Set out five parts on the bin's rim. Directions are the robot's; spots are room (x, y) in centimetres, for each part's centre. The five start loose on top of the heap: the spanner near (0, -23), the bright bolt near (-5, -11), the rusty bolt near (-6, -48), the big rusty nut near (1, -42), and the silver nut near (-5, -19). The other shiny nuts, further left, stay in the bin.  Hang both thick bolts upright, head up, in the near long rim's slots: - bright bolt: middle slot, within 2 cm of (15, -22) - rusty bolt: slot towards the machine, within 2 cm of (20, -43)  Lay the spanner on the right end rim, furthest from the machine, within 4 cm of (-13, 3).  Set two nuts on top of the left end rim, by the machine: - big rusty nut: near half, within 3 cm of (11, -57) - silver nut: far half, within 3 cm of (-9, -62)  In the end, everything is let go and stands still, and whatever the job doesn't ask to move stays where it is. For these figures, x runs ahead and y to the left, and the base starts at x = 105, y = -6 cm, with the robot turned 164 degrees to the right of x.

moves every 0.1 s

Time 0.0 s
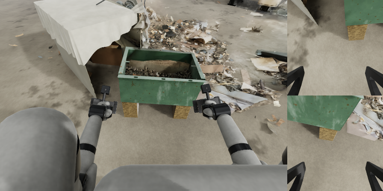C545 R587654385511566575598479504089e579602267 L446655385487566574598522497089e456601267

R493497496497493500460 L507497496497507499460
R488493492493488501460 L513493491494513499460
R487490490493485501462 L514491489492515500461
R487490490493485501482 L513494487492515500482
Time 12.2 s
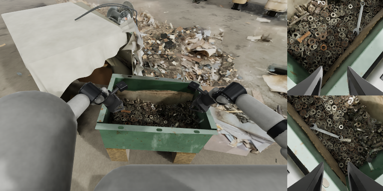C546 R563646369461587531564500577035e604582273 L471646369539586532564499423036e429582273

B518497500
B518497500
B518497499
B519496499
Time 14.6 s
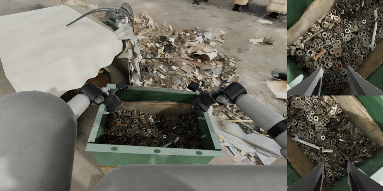C546 R561646370461587531563500577035e602582274 L468646370539586532564499423036e427582273

B518497500
B518497500
B518497500
B519497500
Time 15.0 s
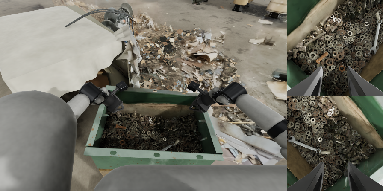C546 R564645369462587532565500576035e604581272 L471644370540586531563499422036e429581275

B519497500
B519496499
B519496499
B514497500
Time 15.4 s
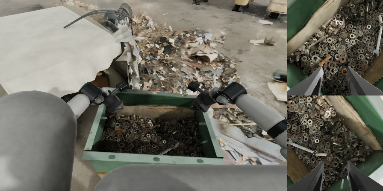C546 R562643364462587532565500576035e601579267 L469642366540586531563499422036e426579270

B509498500
hold
hold
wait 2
L497515501498505503500
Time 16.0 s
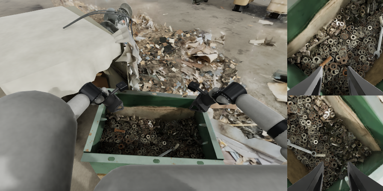C546 R562645370462587532564500576035e602581274 L469646371539587531562500422036e427581276

L494530502496511507500
L495525502496509506500
L499520505497509505500
L498525508497512507500
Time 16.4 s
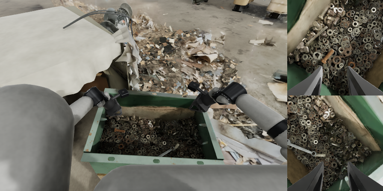C546 R562645370462587532564500576035e602581274 L466656371535591522552500415036e430579281

L498522505497510506500
L501523503496510505500
L500528504495512506500
L502522503496509505500
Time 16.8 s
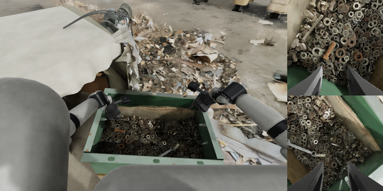C546 R562645370462587532564500576035e602581274 L462668372527596511538500408036e437579288

L506523502497510505500
L504529504496513506500
L504523502496510505500
L508522502496510504500
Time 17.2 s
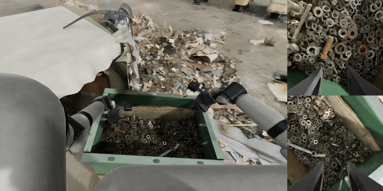C546 R562645370462587532564500576035e602581274 L460681372517598502523497403036e451580296

L508527506496512506500
L516524499495510504500
R499502500 L522534496495512502500
R500504499 L509541490496512506500
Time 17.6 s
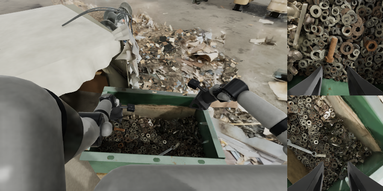C547 R562642366462587532564500577035e604581270 L461685371508600496508496400036e465583297

R501502500 L506534494495508504500
L510523498495504500500e512527504
L504523502496506503500
R500498499 L503523504499509506500
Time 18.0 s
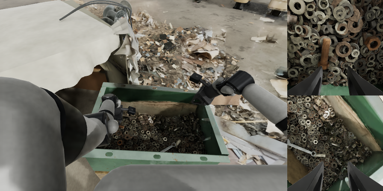C545 R562631371461587531563500578035e607576276 L462683371501599490501490401036e470582300

R500497499 L505518504498506502500
R499497499 L503517502497505502500
R500496499 L500514504498505503500
R499495500 L500515501498506503500
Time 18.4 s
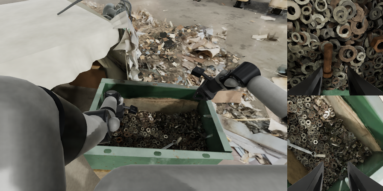C546 R562625368461587532564500577035e608575273 L463682370497599487493487401036e469583299

R500496500 L500515499497506503500
R499496499 L500513500498505503500
R500496499 L500511501499504503500
R500497499 L500510501498504503500
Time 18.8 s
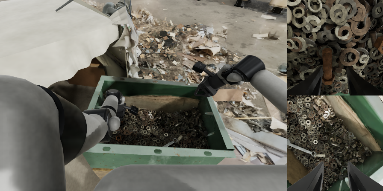C547 R560622365461587532564500577035e606574271 L461683367492599485486484402036e467584297

R500497500 L500509500498504503500
R500497501 L500510501499504503500
R499499499 L503508500499503501500
R500498500 L504504501
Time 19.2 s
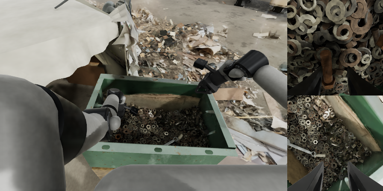C546 R564617370462587532564500577035e610572276 L464682372488598484482482403036e471583303

L503502501
R500498499 L502501501
hold
L502501500
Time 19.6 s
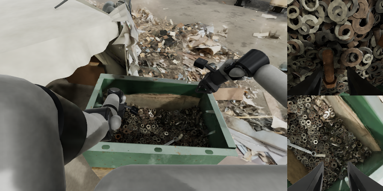C546 R564617370462587532564500577035e610572276 L464681373488598484482482403036e472583303

L502502500
L501502500
L500502499
L500502499
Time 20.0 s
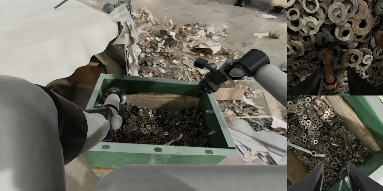C546 R564617370462587532564500576035e610572276 L464681373488598484482482403036e472583303

hold
hold
hold
hold
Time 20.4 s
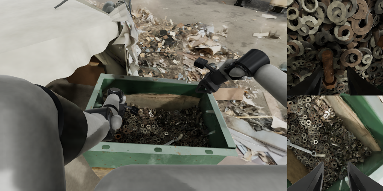C546 R564617370462587532564500576035e610572276 L464681373488598484482482403036e472584303

hold
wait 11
L499503501501500500500e499504498
L498506503504499498500e498512492
L496511505508498497500e496522485
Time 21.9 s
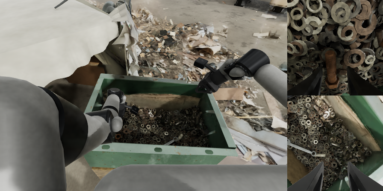C546 R564617370462587532564500576035e610572276 L465681375489599488482486403036e472586301

L495515503511497495500e493529477
L496516499512498494500e492533471
L499515497512499494500e493531469
L503512495511499495500e494526472
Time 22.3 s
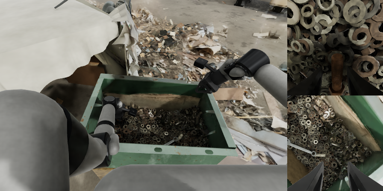C546 R564617370462587532564500576035e610572276 L464685376497600505484505401036e470597291

L505507496509500495500e496521476
L504504497506500497500e497513485
L501503499e498506494
hold
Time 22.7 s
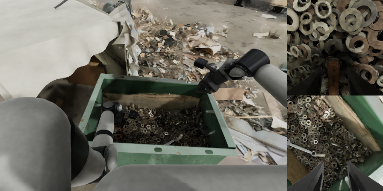C546 R564617370462587532564500576035e610572276 L466686375501599511484511402036e469602285

hold
L499500502
L499500502
hold
R500501500500500500509 L499501501500500500464
R500501500500500500509 L499501500500500500464
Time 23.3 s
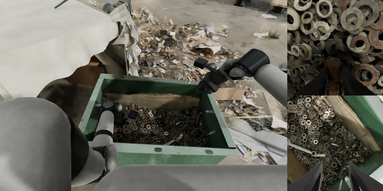C546 R564617370462587532564500576041e610572276 L465686375501599512484512402018e469602284

R500501500500500500505 L500501500500500500479
L500501500500500500486
L500501500500500500486
L500501500500500500486
L502487500501501500490
L503474501501502500490
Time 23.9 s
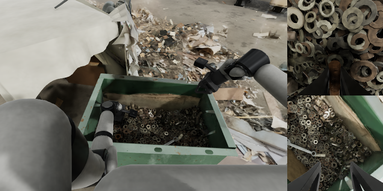C546 R564616370462587532564500576043e610572276 L466684375501599513484513402016e469603283

L508474500505508501490
L512480499508513502490
L515486495509514503490
L514488495509515503490
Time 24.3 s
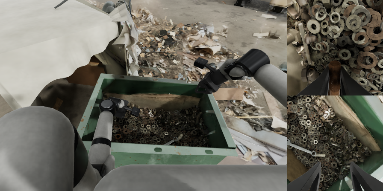C546 R564616370462587532564500576043e610572276 L470673376501597523470522407016e467608275

L514485498511516503490
L513484499511515503490
L514482500511515503490
L515483500511516503490
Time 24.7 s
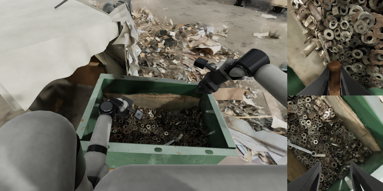C546 R564616370462587532564500576043e610572276 L478664376506592539448537423016e462610268

L514484499511516504490
L513484499511515504490
L514483499512515504490
L514482500512516504490
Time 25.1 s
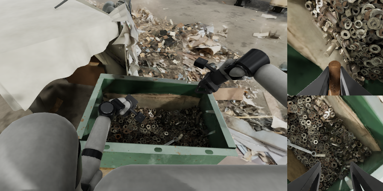C546 R564616370462587532564500576043e610572277 L485656376513584553431546444016e457609264

R485499504497500503500 L512486499509514503490
R471497507494499507500 L508488500508511503490
R461495510493498510500 L507488500508510503490
R474499506495499506500 L505491500505507502490
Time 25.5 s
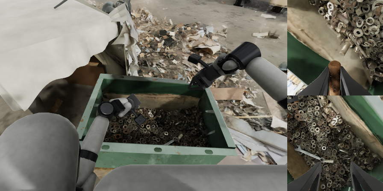C546 R554614373454585526563511577043e605572283 L489652376519579559423549460016e453608263

R475498506496499506500 L504492500505507502490
R470499507494498507500 L506488502507509502490
R463499508492498509500 L507483502508510503490
R473498506495498506500 L503488503506507503490
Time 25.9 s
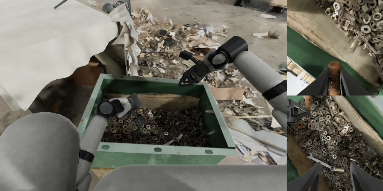C546 R543612375445582518560523577043e599572290 L491648375525574562418550472016e449607263

R474497506495498506500 L503488503506507502490
R470499507493499507500 L504486502507509502490
R462499508492499509500 L505483502508510503490
R471498504495498506500 L503487503506507503490
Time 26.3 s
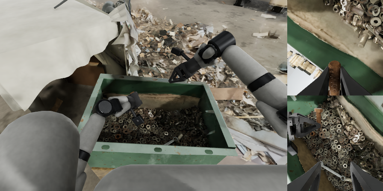C546 R532610378437577511556535575043e591570297 L493643376530569566415551486016e446605263

R473498504495498506500e485493513 L502488502505507502490
R470499507494498507500e480491516 L504485501507509502490
R465499510493498508500 L504481502509510503490
R471497505496498506500 L503487503506507502490
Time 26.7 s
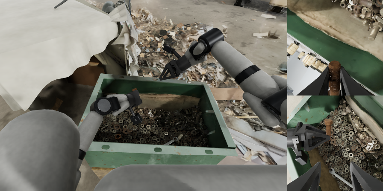C546 R521609381429571503550547572043e584567302 L495637376537564568413550500016e443603264

R474498505497498505500 L501489502505507502490
R475500506496498505500 L502489501505508503490
R475500506495499505500 L502488502506507503490
R476498505497498504500 L503487503506506502490
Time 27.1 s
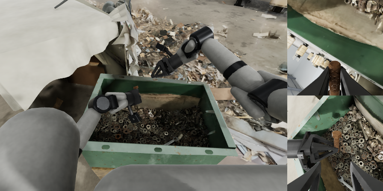C546 R512607383424565497545556570043e576565306 L496634376542561568413548511016e440601265

R481499505498499503500 L502490502504505501490
R490502504 L500494502503503501490
R496504501 L501492502504504502490
R501504502 L502490502504505502490
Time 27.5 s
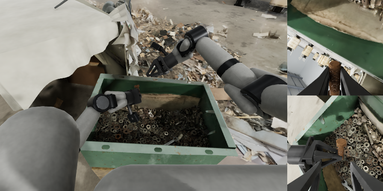C546 R507606383423563495543558569043e573564308 L497632375545558567413547518016e438599266

R502504502 L502488503505505502490
R502504502 L501489503505505502490
R502505502 L502491501504505501490
R501504501 L501491502504504501490
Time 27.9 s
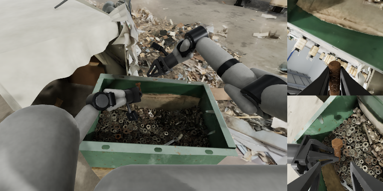C546 R508607383423564496543558569043e573564308 L498628375549556567414545526016e437597267

R500502501 L501492503504503502490e490491505
R500502500 L501494503503502501490e492492504
R499502500 L498496503
L497497503
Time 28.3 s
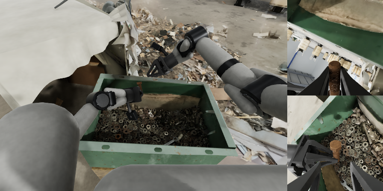C546 R508607383423564496544557569043e572564308 L499627375550555567415543529016e435595268

L497498503
L498498503
L499498502
hold
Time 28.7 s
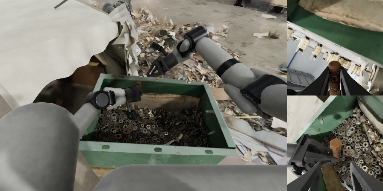C546 R508607383423564496543557569043e572564308 L498627376550554567414543529016e434595268

hold
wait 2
R489509501502499500500
R480515501503498500500
R476517499503498500500
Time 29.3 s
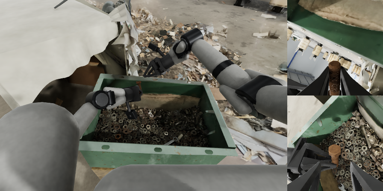C546 R504608385423564497543555572043e570564308 L498626376550554567414543529016e434595268

R483514499
R488513498
R490513498
R490512498500499500500
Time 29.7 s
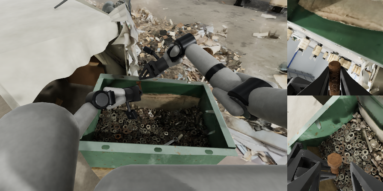C546 R498613385423563498542554573043e566566309 L498626376550554567414543529016e434595268

R492510497
R493509497
R494510498
R494509498
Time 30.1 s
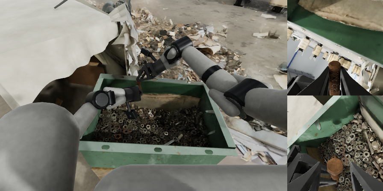C546 R495615385422563498541554573043e564567309 L498626376550554567414543529016e434595268

R494509498
R496507498
R498506498
R500504499
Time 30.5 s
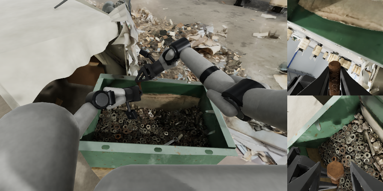C546 R494616385422563498541554573043e563567309 L498626376550554567414543529016e434595268

R500504499
R500504499
R500504499
R500503499
R500503499
R500503499
R500502500
hold
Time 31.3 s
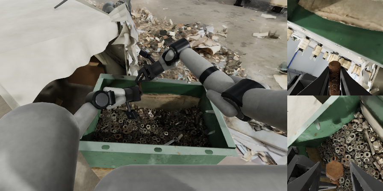C546 R494617385423564497542554573043e562567309 L498626376550554567414543529016e434595268

hold
hold
hold
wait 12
R500501500501500500460
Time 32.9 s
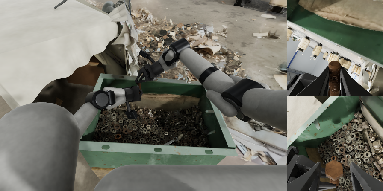C546 R494617385423564497542554573043e562567309 L498626376550554567414543529016e434595268

R500501499501500500460
R500501500501500500472
R500501500500500500477 L501502499
R500501500500500500477 L501502499
R500501500500500500477 L501502499
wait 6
L500501500500500500536
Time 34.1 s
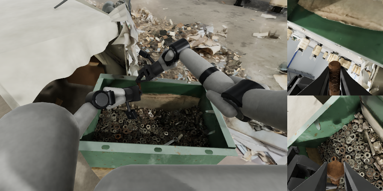C546 R494617384423563497541554574024e562568309 L498626376550554567414543529019e434595268

L500501500500500500536
L500502500500500500529
L499503500500500500509
L499503500
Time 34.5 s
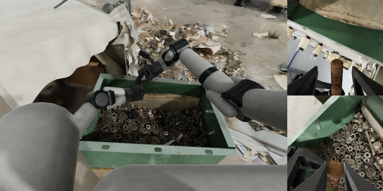C546 R494617384423563497541553574024e562568309 L498626376551554568415543530049e434595268

L499503500
L499502500
L491494491499499500500
L482486481
L480486478498500500500
